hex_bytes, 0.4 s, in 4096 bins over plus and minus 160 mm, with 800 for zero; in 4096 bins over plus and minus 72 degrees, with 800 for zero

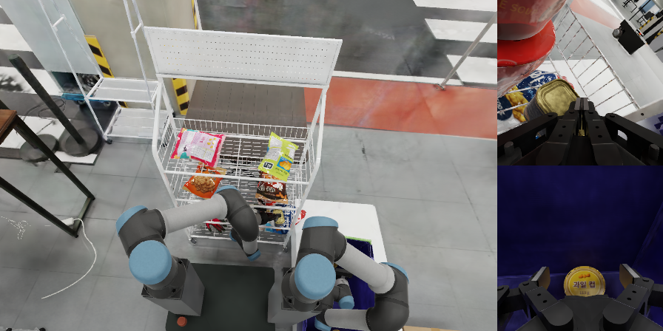R 574 1631 424, 13 54 83, 99 0 -16, 85. L 224 1487 665, 84 43 34, 55 -63 -55, 1. Camera 1943, 2 82 57, 100 -3 0

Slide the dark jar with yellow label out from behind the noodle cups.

8008008008008008000118057F87EE7A87A4834FFF
